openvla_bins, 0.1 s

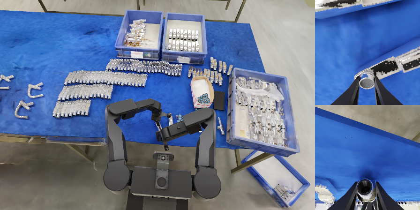R 31 210 1274, -13 3 99, -97 21 -13, 27. L -5 116 1321, 1 59 81, -17 80 -58, 22. Camera 1220, 1 -52 -86

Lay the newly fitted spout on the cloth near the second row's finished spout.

128 128 128 128 128 128 44 128 128 128 128 135 138 44
